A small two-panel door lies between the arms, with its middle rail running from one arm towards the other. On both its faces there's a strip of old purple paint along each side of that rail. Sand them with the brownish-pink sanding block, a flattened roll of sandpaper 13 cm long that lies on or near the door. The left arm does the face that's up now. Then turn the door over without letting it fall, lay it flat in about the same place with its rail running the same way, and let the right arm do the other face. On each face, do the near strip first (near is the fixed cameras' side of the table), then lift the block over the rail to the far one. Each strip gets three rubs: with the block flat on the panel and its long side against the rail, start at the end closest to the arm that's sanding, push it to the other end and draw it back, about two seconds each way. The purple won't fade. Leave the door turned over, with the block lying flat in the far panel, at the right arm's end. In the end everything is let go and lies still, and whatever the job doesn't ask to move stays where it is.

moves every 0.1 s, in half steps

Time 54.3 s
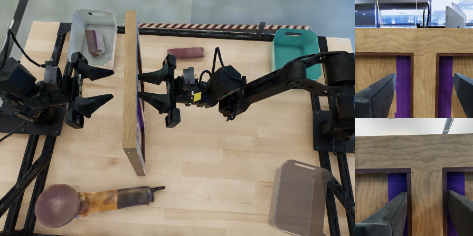C568 R478626318408462494494500600036 L467623319597479507507498400056

L507504499
L507502499500500496500
L509502500501500494500
L509502500501500494500
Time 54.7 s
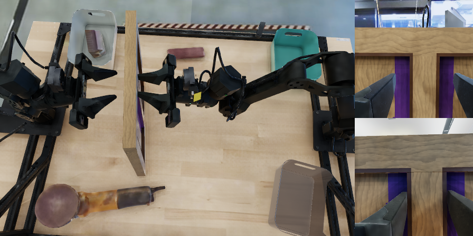C568 R478626318408462494494500600036 L468623319597475507507499400056

L506502501
L508504502500500496500
L510500503
L509500500499500493500
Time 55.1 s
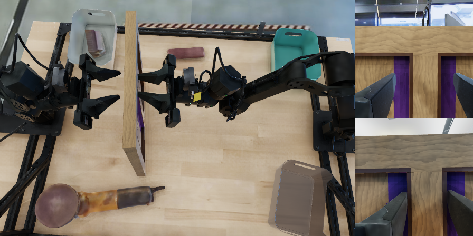C568 R478626318408462494494500600036 L470624319596472507507499400056

L507502499
L506502501500500496500
L509502500502500496500
L509498500501500494500
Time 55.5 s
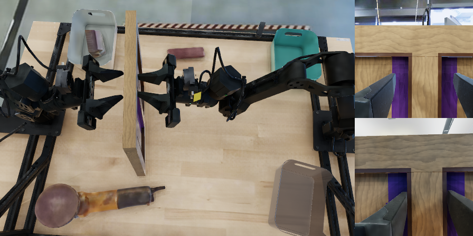C568 R478626318408462494494500600036 L472624319595470507506499400056

L507502499500500496500
L506502501500500496500
L508504502501500494500
L509502500501500494500
